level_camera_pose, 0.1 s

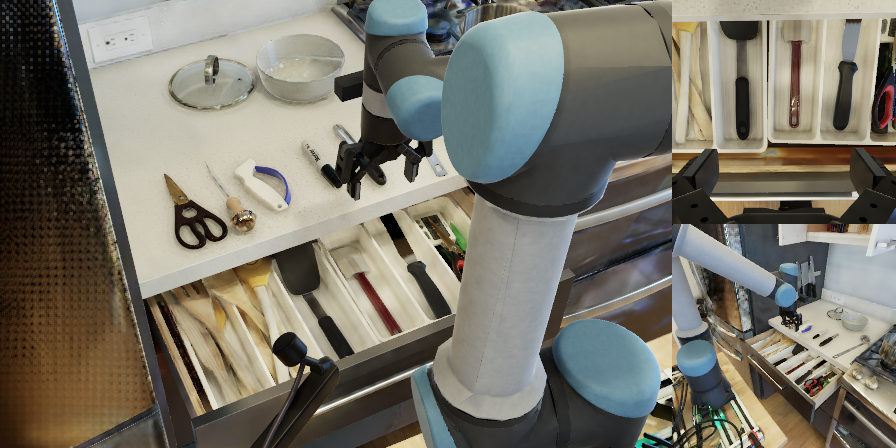R 67 823 952, -2 100 5, 90 0 44, 85. Camera 982, 0 69 73, 100 0 0
R517706488498600505590500544085

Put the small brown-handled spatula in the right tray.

R517694486500600501590500544085
